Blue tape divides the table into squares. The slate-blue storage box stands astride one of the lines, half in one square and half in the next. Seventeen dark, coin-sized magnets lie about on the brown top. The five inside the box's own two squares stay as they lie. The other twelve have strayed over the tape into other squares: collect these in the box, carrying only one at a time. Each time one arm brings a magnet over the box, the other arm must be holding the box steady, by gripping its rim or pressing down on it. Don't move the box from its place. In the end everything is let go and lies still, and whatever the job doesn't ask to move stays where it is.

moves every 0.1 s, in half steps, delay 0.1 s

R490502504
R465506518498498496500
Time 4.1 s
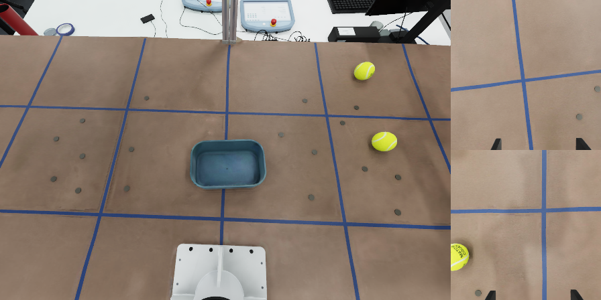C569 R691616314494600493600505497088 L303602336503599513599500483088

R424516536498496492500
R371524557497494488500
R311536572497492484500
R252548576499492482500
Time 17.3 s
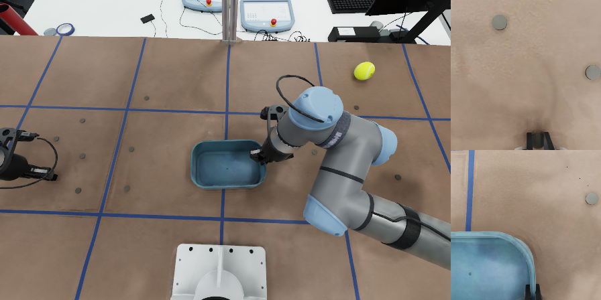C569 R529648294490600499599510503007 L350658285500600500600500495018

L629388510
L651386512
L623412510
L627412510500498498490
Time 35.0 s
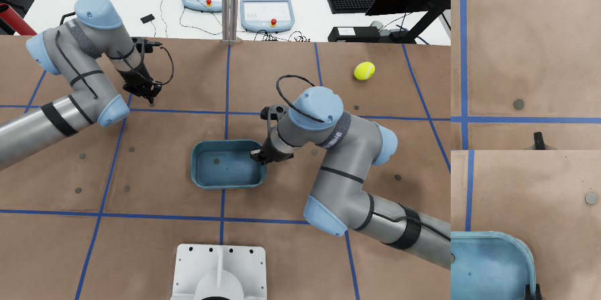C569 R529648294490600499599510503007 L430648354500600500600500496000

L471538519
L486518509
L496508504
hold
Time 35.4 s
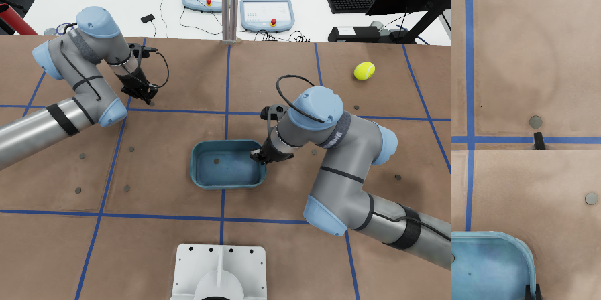C569 R529648294490600499599510503007 L424655357500600499600500495000

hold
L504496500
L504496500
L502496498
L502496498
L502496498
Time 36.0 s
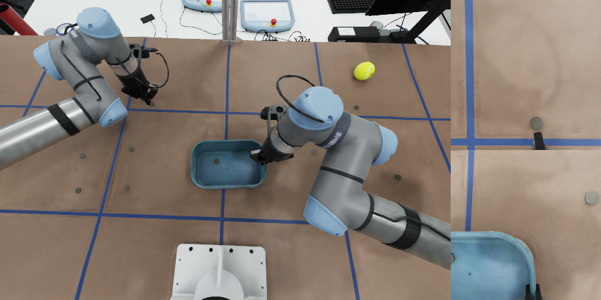C569 R529648294490600499599510503007 L424655357500600499600500495000

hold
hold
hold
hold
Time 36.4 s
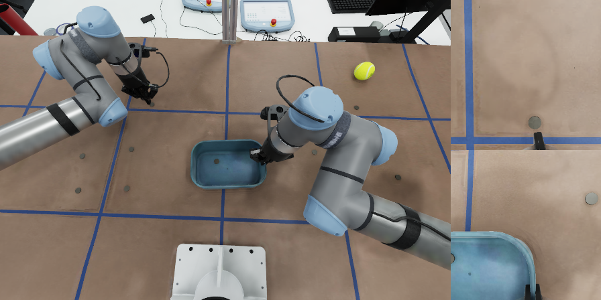C569 R529648294490600499599510503007 L425655357500600500600500495000

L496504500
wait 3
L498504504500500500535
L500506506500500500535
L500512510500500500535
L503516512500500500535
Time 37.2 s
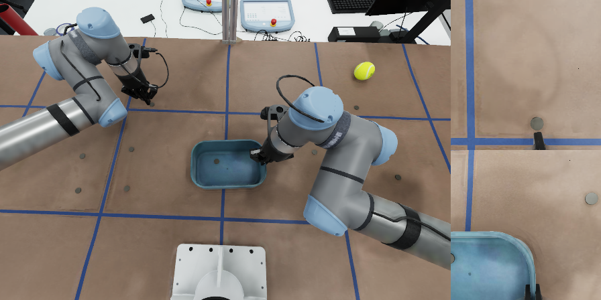C569 R529648294490600499599510503007 L424656357500600499600500495005

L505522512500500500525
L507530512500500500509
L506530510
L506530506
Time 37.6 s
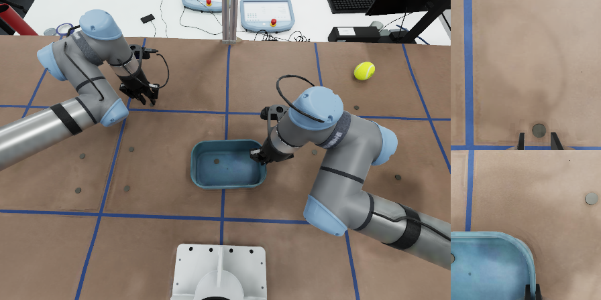C569 R529648294490600499599510503007 L424658359500600499600500495035

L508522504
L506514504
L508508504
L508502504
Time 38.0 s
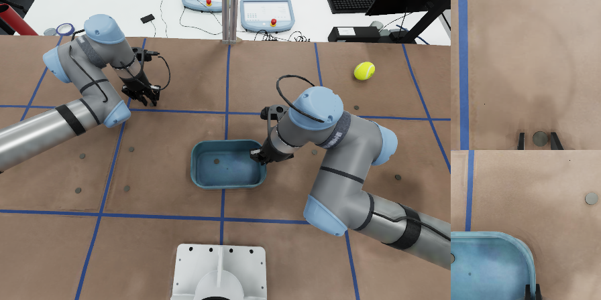C569 R529648294490600499599510503007 L424661360500600499600500496035

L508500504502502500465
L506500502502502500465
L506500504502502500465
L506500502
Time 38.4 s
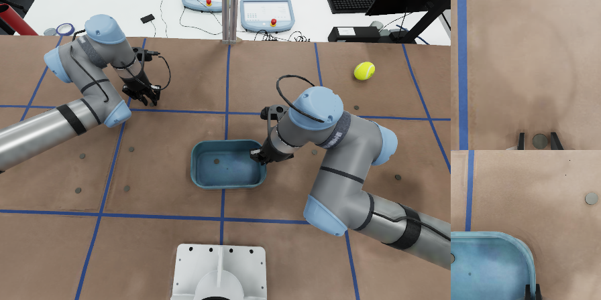C569 R529648294490600499599510503007 L424661360500600500600500495030

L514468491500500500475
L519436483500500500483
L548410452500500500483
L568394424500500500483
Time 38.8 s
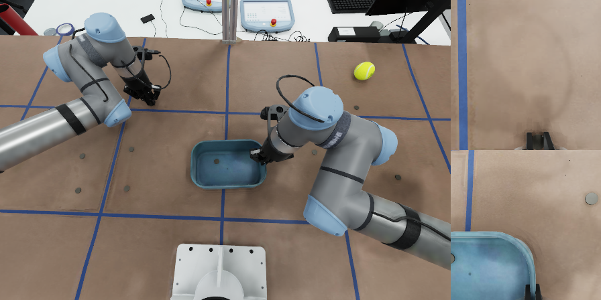C569 R529648294490600499599510503007 L425659359500600500600500495018

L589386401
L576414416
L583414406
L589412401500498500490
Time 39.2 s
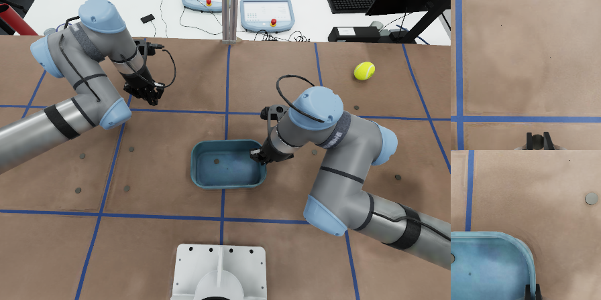C569 R529648294490600499599510503007 L434646350500600500600500495018

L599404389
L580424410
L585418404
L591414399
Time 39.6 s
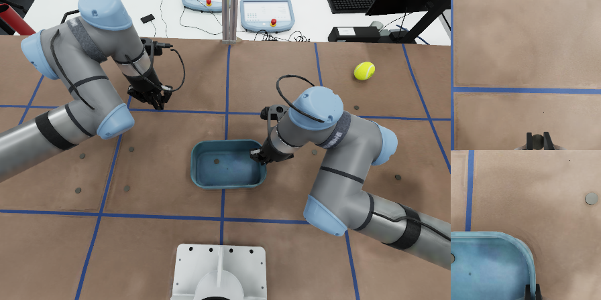C569 R529648294490600499599510503007 L443636339500600500600500496018

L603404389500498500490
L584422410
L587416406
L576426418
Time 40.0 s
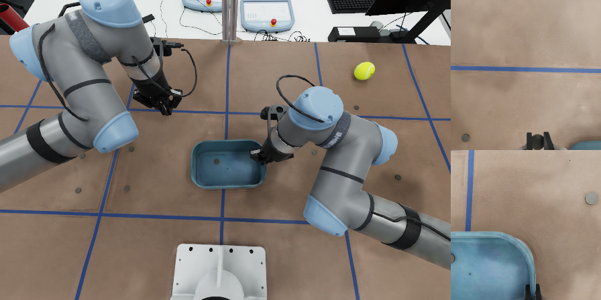C569 R529648294490600499599510503007 L454627328499600500600501497018

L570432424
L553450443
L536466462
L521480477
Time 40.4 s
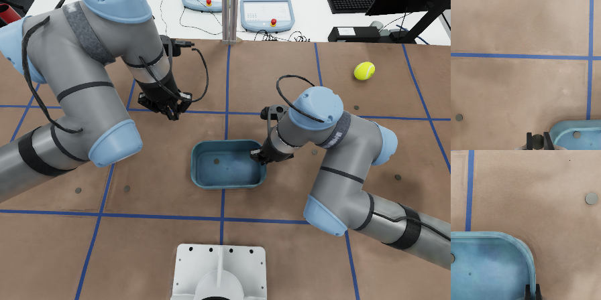C569 R529648294490600499599510503007 L462619319499600500600501498018

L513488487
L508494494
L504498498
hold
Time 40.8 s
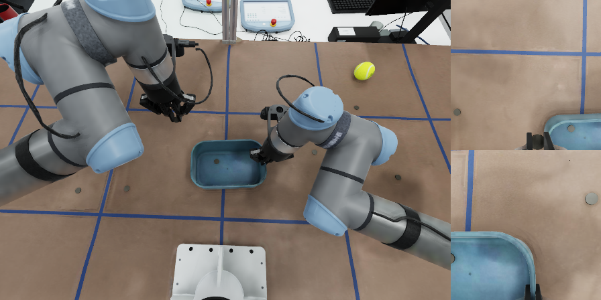C569 R529648294490600499599510503007 L464617317499600500600501497018

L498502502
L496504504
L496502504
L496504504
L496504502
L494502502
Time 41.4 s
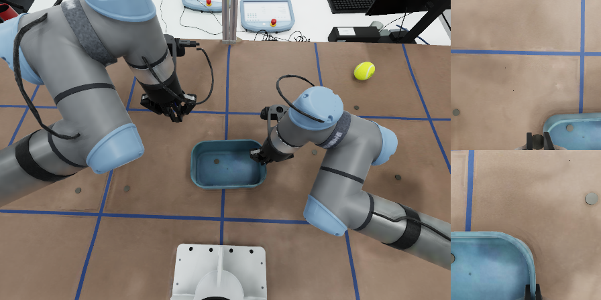C569 R529648294490600499599510503007 L464617316500600500600500497018

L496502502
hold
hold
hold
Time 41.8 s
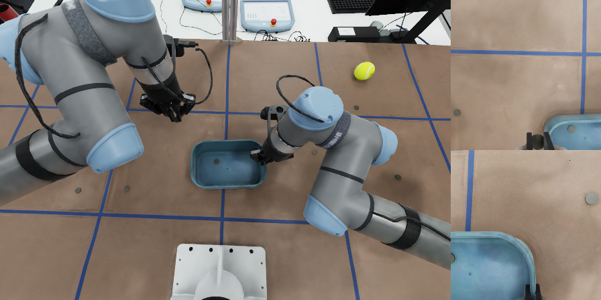C569 R529648294490600499599510503007 L464617317499600500600501497018

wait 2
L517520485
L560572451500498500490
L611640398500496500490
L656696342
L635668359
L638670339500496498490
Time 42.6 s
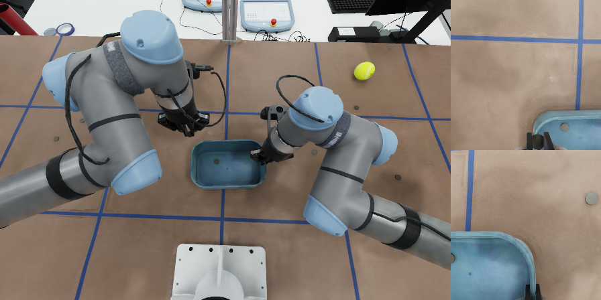C569 R529648294490600499599510503007 L474631308499600500600501499018

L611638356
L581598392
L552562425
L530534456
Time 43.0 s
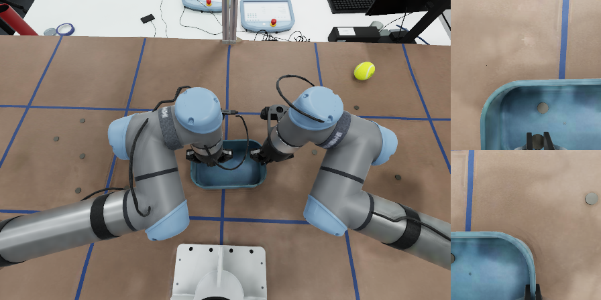C569 R529648294490600499599510503007 L487648291500600500600500500018

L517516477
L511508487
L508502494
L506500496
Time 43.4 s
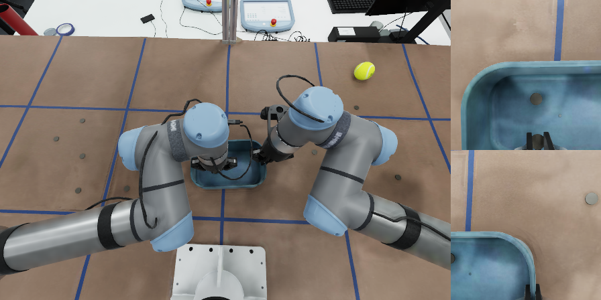C569 R529648294490600499599510503007 L490651288500600500600500500018

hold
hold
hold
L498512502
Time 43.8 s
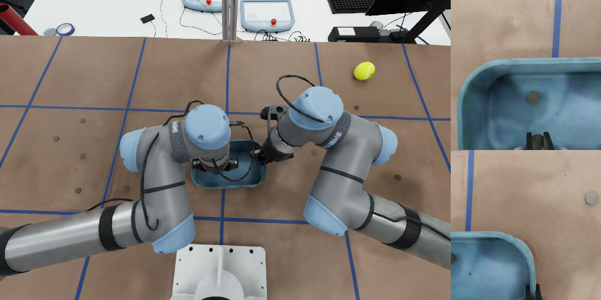C569 R529648294490600499599510503007 L491651287500600500600500500018

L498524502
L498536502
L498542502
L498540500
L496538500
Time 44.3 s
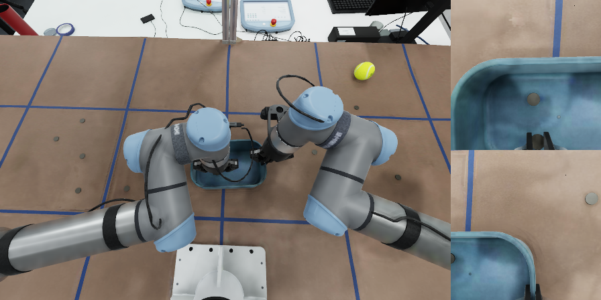C569 R529648294490600499599510503007 L491655287500600500600500500018

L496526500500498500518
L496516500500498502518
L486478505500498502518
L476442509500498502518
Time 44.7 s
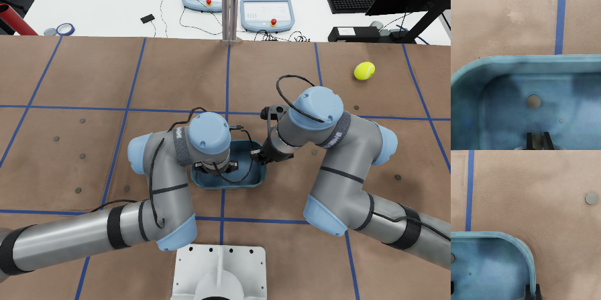C569 R529648294490600499599510503007 L491658287500600500600500501018

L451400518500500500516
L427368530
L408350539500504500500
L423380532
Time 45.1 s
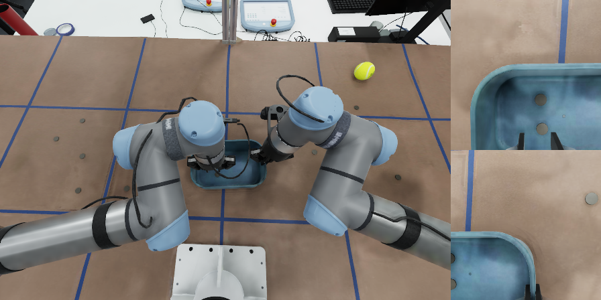C569 R529648294490600499599510503007 L487648289500600500600500501035

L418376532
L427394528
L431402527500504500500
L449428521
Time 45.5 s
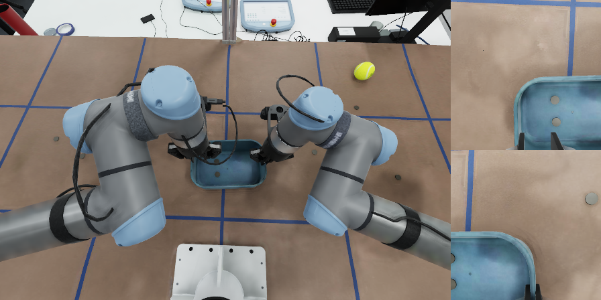C569 R529648294490600499599510503007 L478633292500600500600500499035

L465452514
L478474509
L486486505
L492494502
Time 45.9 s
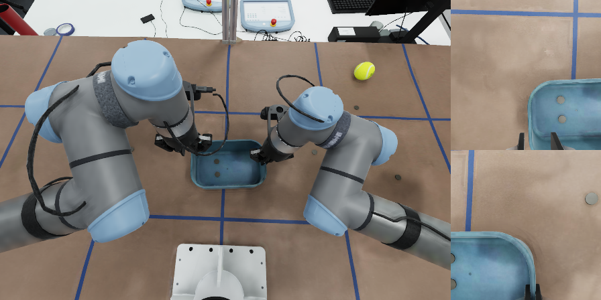C569 R529648294490600499599510503007 L473626294500600500600500498035

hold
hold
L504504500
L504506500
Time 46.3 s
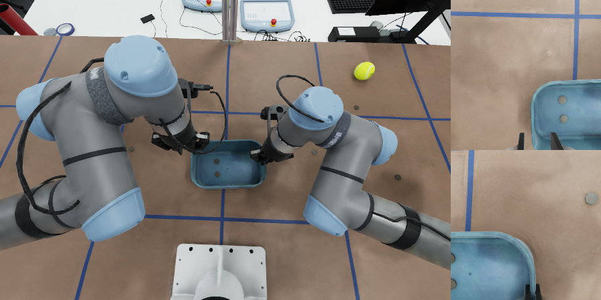C569 R529648294490600499599510503007 L472625295500600500600500498035

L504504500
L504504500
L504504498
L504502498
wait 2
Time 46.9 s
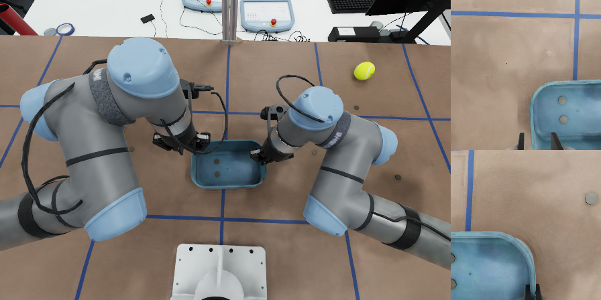C569 R529648294490600499599510503008 L472626295500600500600500498035

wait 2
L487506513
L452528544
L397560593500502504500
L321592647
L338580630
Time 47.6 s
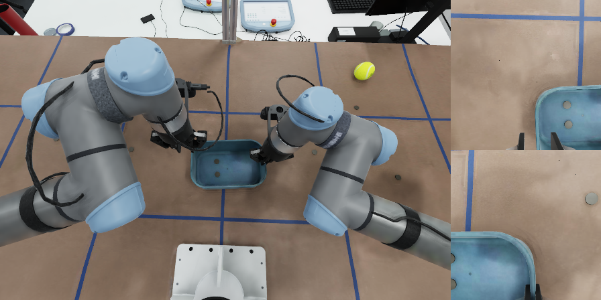C569 R529648294490600499599510503008 L468629299500600500600500497035

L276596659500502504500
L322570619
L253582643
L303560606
